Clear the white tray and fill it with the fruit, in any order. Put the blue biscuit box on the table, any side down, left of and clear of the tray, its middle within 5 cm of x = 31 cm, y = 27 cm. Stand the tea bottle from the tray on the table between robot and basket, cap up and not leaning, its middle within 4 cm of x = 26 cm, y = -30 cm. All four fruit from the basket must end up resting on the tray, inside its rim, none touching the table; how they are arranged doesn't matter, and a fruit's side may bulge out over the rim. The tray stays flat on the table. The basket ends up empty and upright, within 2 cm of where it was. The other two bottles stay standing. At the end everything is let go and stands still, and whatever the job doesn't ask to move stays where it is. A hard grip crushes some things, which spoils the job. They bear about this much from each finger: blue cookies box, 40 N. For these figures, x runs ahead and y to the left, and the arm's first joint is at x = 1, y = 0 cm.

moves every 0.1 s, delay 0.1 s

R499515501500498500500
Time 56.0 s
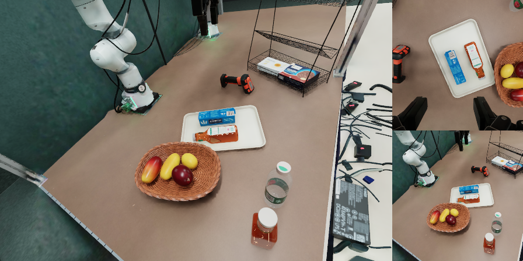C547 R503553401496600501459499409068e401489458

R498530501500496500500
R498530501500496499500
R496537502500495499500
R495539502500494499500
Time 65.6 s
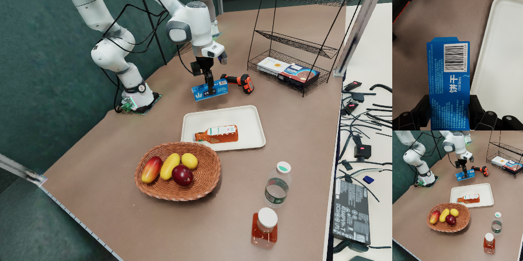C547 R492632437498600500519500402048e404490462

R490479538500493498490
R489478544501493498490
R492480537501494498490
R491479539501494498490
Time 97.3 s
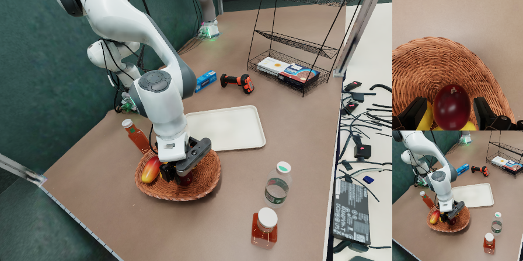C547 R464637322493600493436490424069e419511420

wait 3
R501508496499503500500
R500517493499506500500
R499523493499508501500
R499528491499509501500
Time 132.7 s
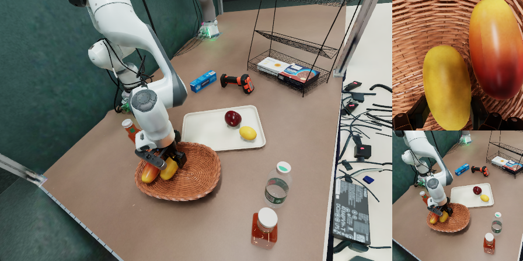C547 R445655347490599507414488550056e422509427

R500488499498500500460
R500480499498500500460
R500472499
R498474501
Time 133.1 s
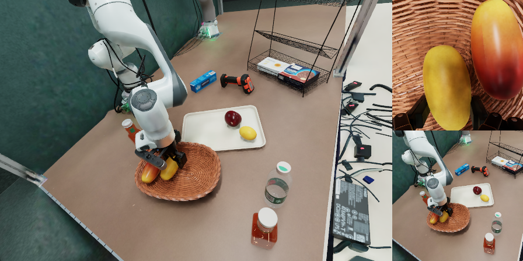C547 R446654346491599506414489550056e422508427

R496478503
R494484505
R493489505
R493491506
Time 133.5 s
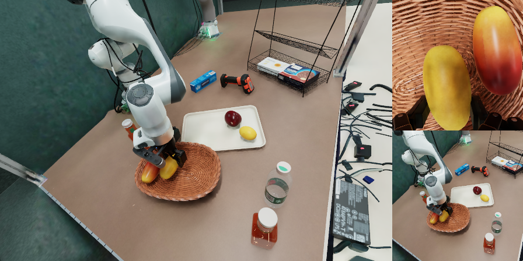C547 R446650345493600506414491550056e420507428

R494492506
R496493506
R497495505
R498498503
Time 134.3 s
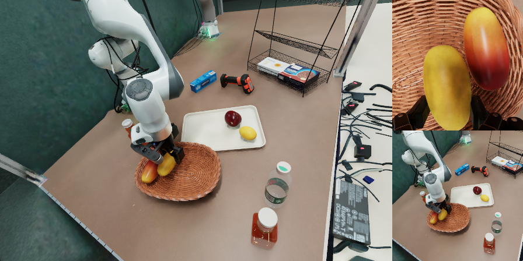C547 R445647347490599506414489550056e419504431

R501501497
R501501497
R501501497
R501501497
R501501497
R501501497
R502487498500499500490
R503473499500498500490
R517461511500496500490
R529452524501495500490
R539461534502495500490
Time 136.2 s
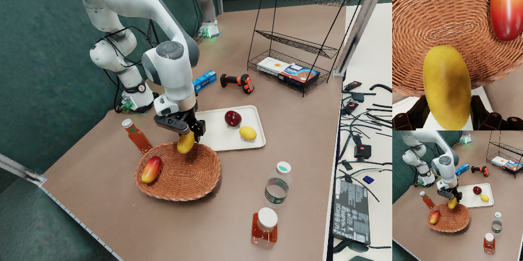C547 R468634362489599504410489543056e418499440

R528500529501498500490
R533499531501497500490
R526499525
R528499525
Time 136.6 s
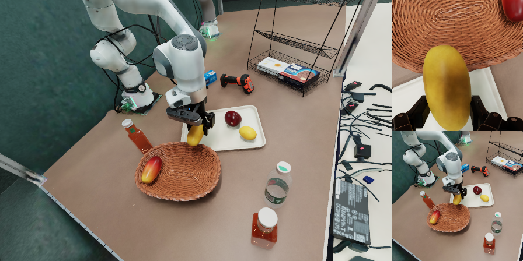C547 R477635370489599504409489541056e420499442

R530500525501498501490
R535501527501497501490
R528502522501497501490
R527513520501497501490
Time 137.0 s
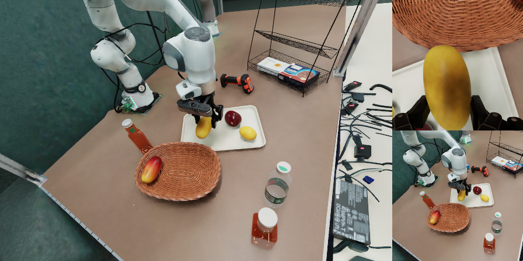C547 R485634377490599504408489538056e422500444

R525525517501498502490
R523530514
R520537509501498501490
R516540504
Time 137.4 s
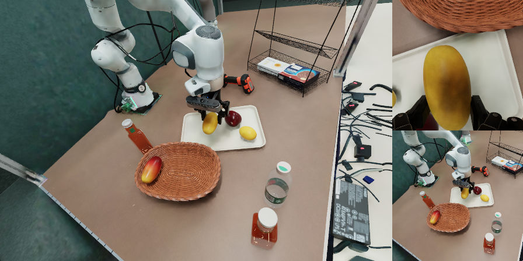C547 R491638383489599504408488536056e425501445

R512538502
R511534501
R511524502
R511520502
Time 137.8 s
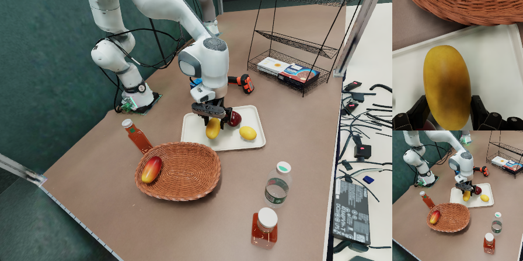C547 R492647383487599502407487535056e430505444

R510518502503501498490
R510517503503500498490
R509518503503500498490
R509518503503500498490
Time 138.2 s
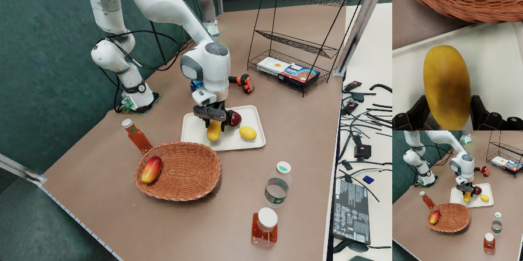C547 R492650383486599502407487535056e432507443

R509519503503500498490
R509519502503500498490
R509516502503500498490
R509513502503500498490
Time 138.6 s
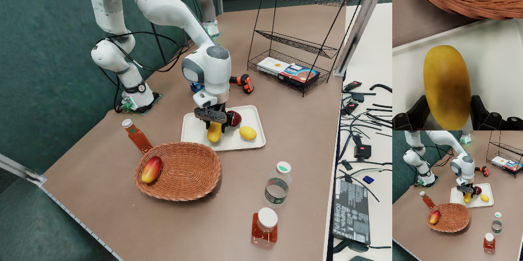C547 R493653383486599502407486535056e434508442

R508510502503500497490
R508508502503500497490
R508508503503500497490
R507508503503500498490
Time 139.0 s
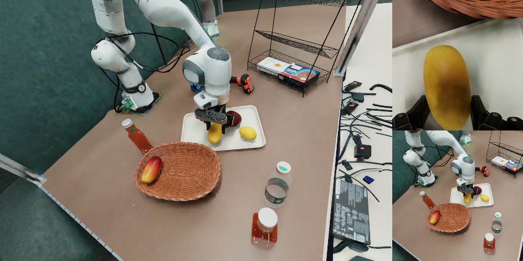C547 R493654383486599502407487535056e435509442

R506507502503500498490
R505506500
R503503499
hold
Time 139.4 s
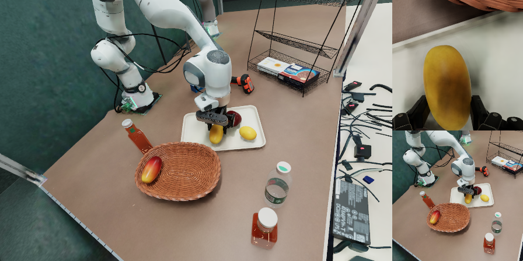C547 R494656384488599504407487535056e435510441

hold
R500498502
R499498502
R499499502
R499498501
R499498501
R499498501
R499498501
R499498501
R499498501500500500514
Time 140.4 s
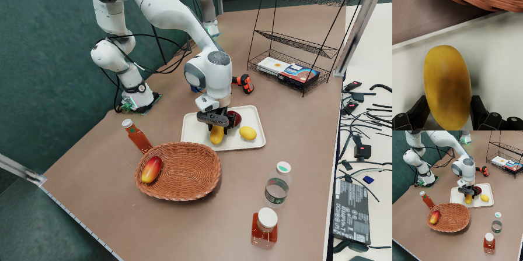C547 R495656383488599505407488534056e436511441

R499498501500500500513
R499498501500500500513
R498497501500500500510
R498489502
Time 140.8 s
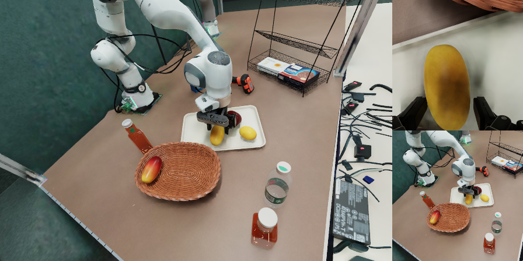C547 R495656383488599505407488534068e436511441

R497480503
R499469502
R500460501500500502500
R485456491501499505500
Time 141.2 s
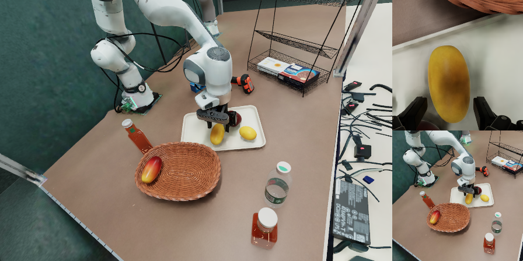C547 R496652384490599505407488534068e434509441

R470455480501499508500
R458466470500499508500
R453478465499498508500
R452488465499498507500
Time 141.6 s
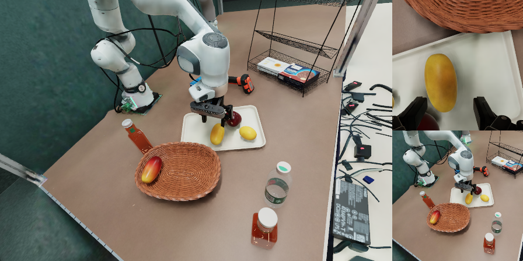C547 R489639379485599508408483534068e428504442

R462495474499498506500
R462497476499498506500
R461495476499498506500
R456493473500498507500
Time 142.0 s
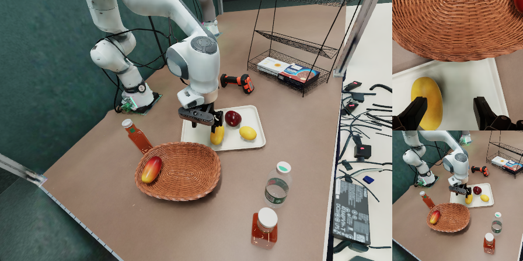C547 R479637371482598509408480534068e425503440

R462493477499498506500
R461492475499498506500
R460491474499498506500
R456490472500497506500
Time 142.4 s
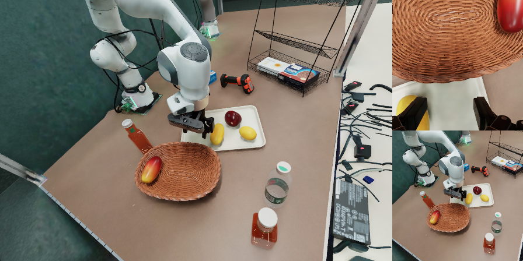C547 R470636366479597510409477533068e424503439

R463491476500498505500
R462491474499498506500
R461490473499498506500
R458490470499498507500
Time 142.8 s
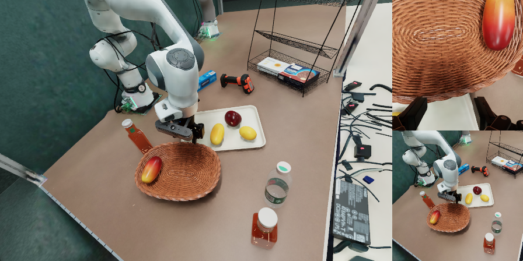C547 R460635360476597511409474532068e422503437

R465491475499498506500
R463491473500498506500
R461491471500498507500
R457491468500497507500
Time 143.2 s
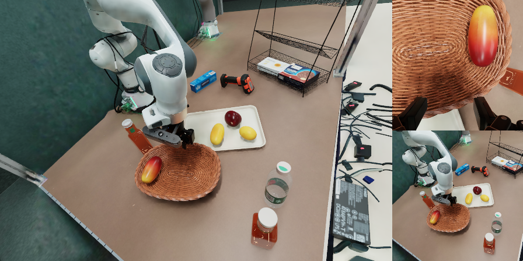C547 R450633354474596512410471532068e420503435

R464493471499498507500
R463496470499498507500
R462499469499498508500
R461501468500497509500
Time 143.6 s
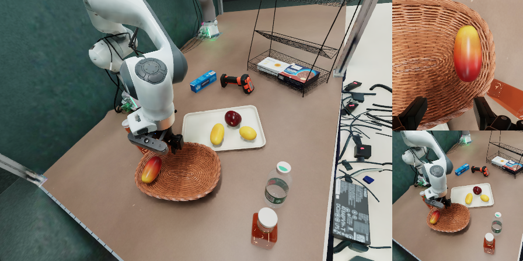C547 R441630348472595512410469531068e418503433

R463503469500498509500
R470510473500498508500
R478516478500498508500
R483519481500498508500
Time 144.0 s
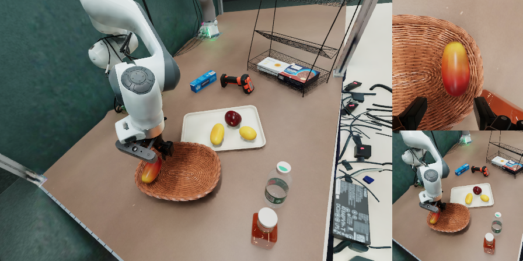C547 R433631343469594514411467530068e418504430

R486519483499498508500
R488516483499497507500
R488514483498497506500
R488512483498498506500
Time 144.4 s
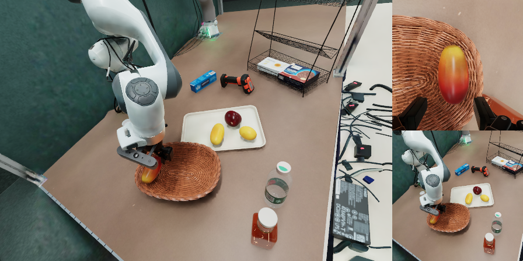C547 R430635342466593515412463529068e420507428

R488512483498498506500
R488512482498498506500
R489510483498498505500
R490508483498498505500
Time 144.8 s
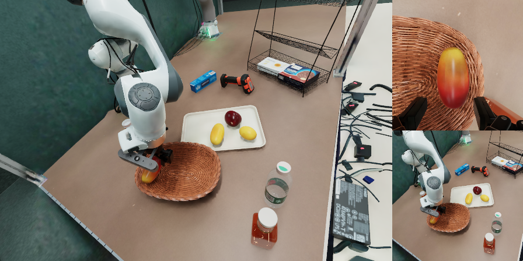C547 R429637341465592515412462529068e421508427

R491506485498498504500
R492505485498498504500
R492505486498498504500
R493505486498498504500
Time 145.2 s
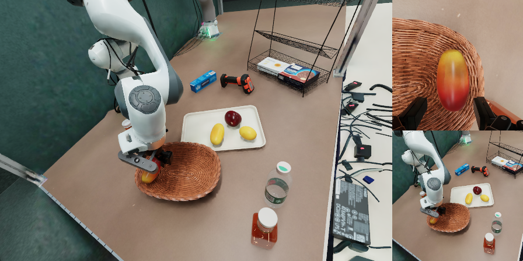C547 R429638340464592515412461529068e422509426

R493505488498498504500
R495504491498498503500
R498502495
hold
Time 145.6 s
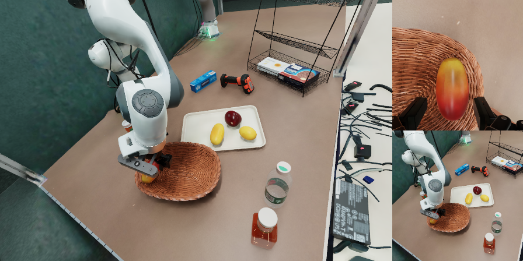C547 R427640337461591513413459528068e423511424

R500498501
R500497502
R500498502
R500498503
R500498503
R500498503
R500498503
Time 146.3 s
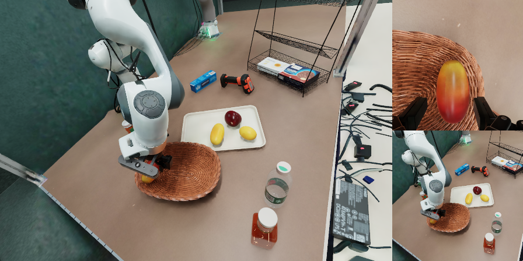C547 R427640336461591512413459527068e423511424

R500498503
R500498503
R497506502
R494515501
R492520502
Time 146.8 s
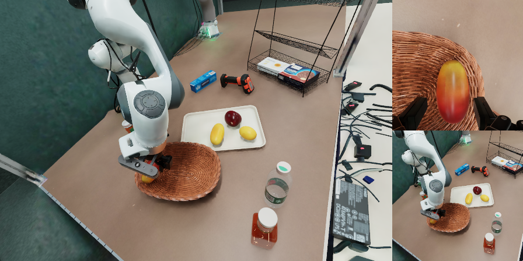C547 R427640336461591512413459528068e423511424

R491522503
R491523503
R491524501
R491524500
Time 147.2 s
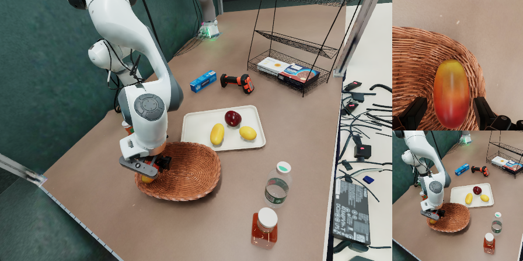C547 R425644338461591512413459528068e424512424

R491525499
R493520500
R495516500
R498512500501501499460
